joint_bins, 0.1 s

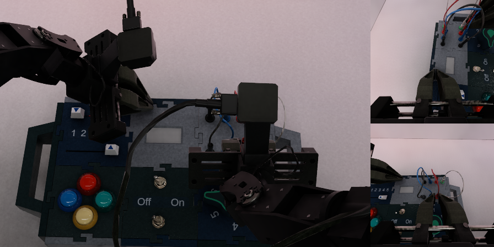R joints 61 5 51 -80 37 127, 250 -62 125, 68 6 -73, 9 -100 1, 6. L joints -19 14 41 -68 32 117, 313 82 94, 14 -58 -80, -98 -22 -2, 0. Camera -31 -11 757, 44 4 -90, 10 -100 0

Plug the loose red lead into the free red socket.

128 129 127 130 129 125 0 128 128 128 128 128 129 0
